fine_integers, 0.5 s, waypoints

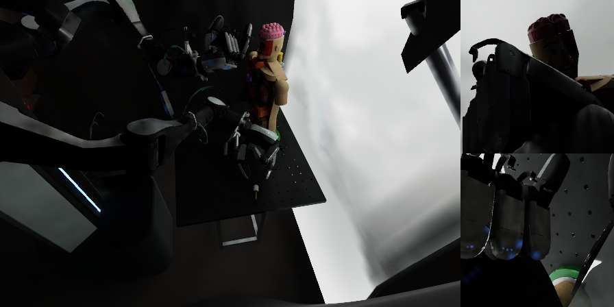R 515 -179 54, -6 -23 -97, -95 30 -1, 35, tips 51 109 75, 54 49 79, 28 80 14, 41 79 -2, 54 79 -14. L 519 128 363, 72 63 30, 66 -75 0, 76, tips 35 -126 76, 36 -24 80, 23 -73 15, 37 -72 0, 52 -72 -12. Camera 352 -564 630, 14 64 -76, 97 -23 -2
51485,-17947,5384,17407,-23731,2207,3500,5080,10884,7496,5378,4919,7948,2764,7996,1426,4068,7890,-183,5407,7882,-1413,51875,12843,36296,-14774,-5530,-20168,7578,3515,-12616,7634,3639,-2395,8048,2329,-7268,1498,3744,-7235,43,5245,-7217,-1215

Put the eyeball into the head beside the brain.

51033,-19365,1068,17254,-23685,2223,3300,5079,10889,7497,5381,4835,7970,2768,7997,1430,4068,7890,-183,5406,7882,-1413,51878,12848,36293,-14775,-5530,-20166,8148,3528,-12551,7637,3651,-2459,8042,2329,-7268,1498,3744,-7235,42,5252,-7217,-1206
